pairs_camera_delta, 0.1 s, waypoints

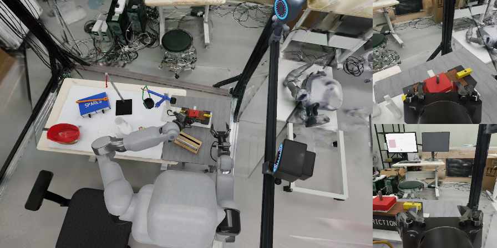R 220 -9 1245, -1 -80 60, 100 0 2, 88. L 39 -67 1244, 42 -36 83, 83 53 -19, 56. Camera 1294, 1 -36 -93

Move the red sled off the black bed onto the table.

L: position x=-2 y=-1 z=+0 rotation rx=+0.1 ry=-0.3 rz=-0.1 grip=+1
